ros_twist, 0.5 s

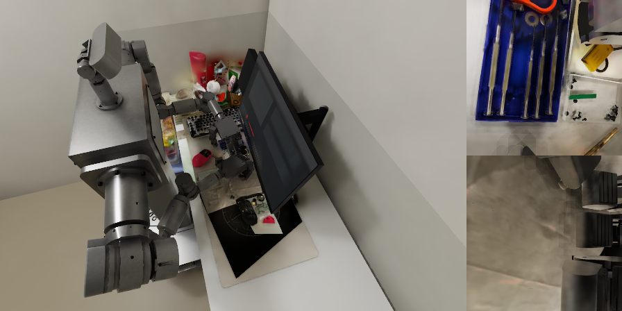R 376 -4 7, 25 -4 -97, -96 14 -26, 0, tips -62 -87 114, -59 -92 116, -33 -100 106, -6 -90 64. L 337 144 27, -26 1 -96, 60 -78 -17, 98, tips -60 61 142, -81 169 130, -61 198 127, -11 105 32. Camera 181 -537 973, 16 55 -82, 96 -28 0

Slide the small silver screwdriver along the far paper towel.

right_twist: {linear: {x: -0.014, y: -0.018, z: 0.028}, angular: {x: -0.01, y: 0.06, z: 0.01}}
right_gripper: {position: 0.030}
right_thumb: {thumb_x: 0.004, thumb_y: 0.033, thumb_z: 0.037}
right_index: {index_x: -0.011, index_y: -0.027, index_z: 0.026}
right_middle: {middle_x: -0.014, middle_y: -0.042, middle_z: 0.042}
right_ring: {ring_x: 0.000, ring_y: 0.000, ring_z: 0.000}
left_twist: {linear: {x: 0.000, y: 0.000, z: 0.000}, angular: {x: 0.00, y: 0.00, z: 0.00}}
left_gripper: {position: 0.099}
left_thumb: {thumb_x: 0.000, thumb_y: 0.000, thumb_z: 0.000}
left_index: {index_x: 0.000, index_y: 0.000, index_z: 0.000}
left_middle: {middle_x: 0.000, middle_y: 0.000, middle_z: 0.000}
left_ring: {ring_x: 0.000, ring_y: 0.000, ring_z: 0.000}
